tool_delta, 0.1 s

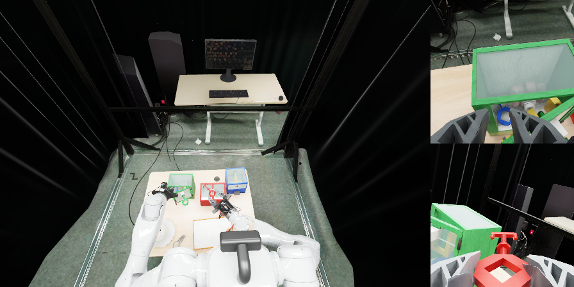R -29 1036 461, -67 2 74, 72 -25 65, 42. L -293 1023 491, 5 69 72, 99 5 -12, 17. Camera 1274, -1 77 64, 100 1 0

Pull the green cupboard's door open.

R500500500500500500458 L497493505492485509490
